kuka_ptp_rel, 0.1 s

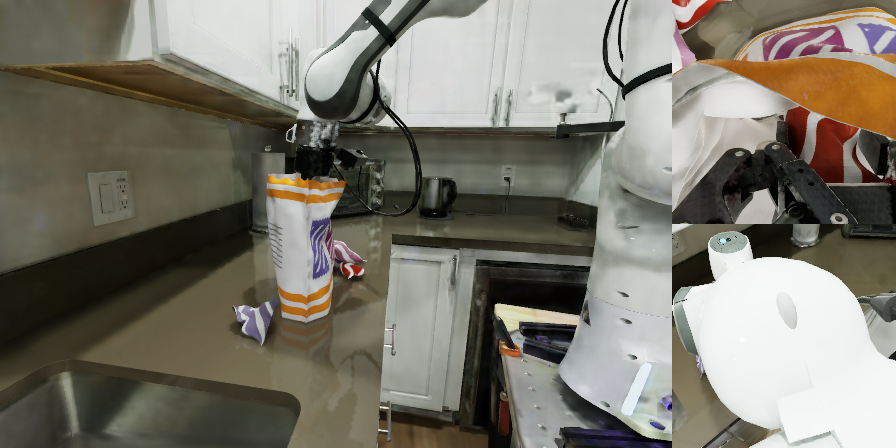R joints -9 3 0 -133 5 143 -19, 542 -75 154, 13 2 -99, -13 99 1, 55. Camera 236 538 309, 35 -91 -21, -93 -36 2

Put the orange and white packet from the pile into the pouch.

PTP_REL {A1 0.00, A2 0.24, A3 0.02, A4 -0.20, A5 0.01, A6 0.45, A7 0.03}
GRIP(16.5)
